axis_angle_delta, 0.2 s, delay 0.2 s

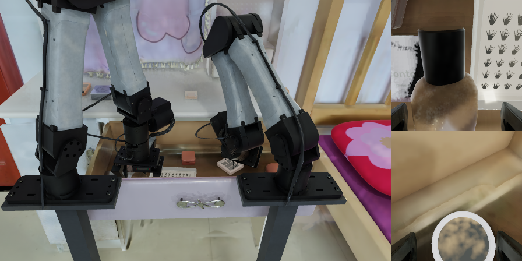R 288 -212 -134, 68 -40 -62, -50 -86 1, 69. L 142 106 -107, 3 3 -100, -8 -100 -3, 77. Camera -411 -3 413, 84 -5 -55, -5 -100 3

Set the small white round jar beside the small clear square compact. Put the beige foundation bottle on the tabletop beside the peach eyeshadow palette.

right gripper: 3.6
left position: -0.1 0.1 0.0; rotation: 0.76 -0.01 0.64 0.8; gripper: 4.0
